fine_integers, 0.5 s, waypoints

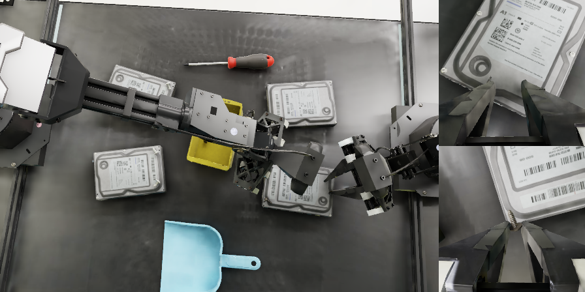R 53 107 48, 4 32 -95, 93 -36 -8, 8. L 94 240 44, 27 -65 -71, -92 -39 0, 20. Camera 175 22 774, -20 -3 -98, -7 100 -1
5267,10697,4757,-23835,-16173,-3079,834,9367,24039,4362,21391,-14246,8830,1981

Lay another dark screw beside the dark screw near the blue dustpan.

5680,10816,4972,-23792,-16115,-3138,0,9366,24039,4362,21390,-14254,8836,1999
